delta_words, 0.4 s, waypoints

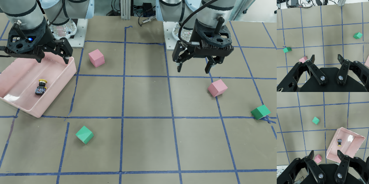R -256 490 389, 1 100 4, -100 1 1, 87. L 204 460 346, 1 98 -20, -100 2 3, 87. Camera 797, 5 87 50, 100 -6 0

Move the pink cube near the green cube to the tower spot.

R right 65 down 126 away 124 tipnear 1 ccw 21 open 1 L open 1
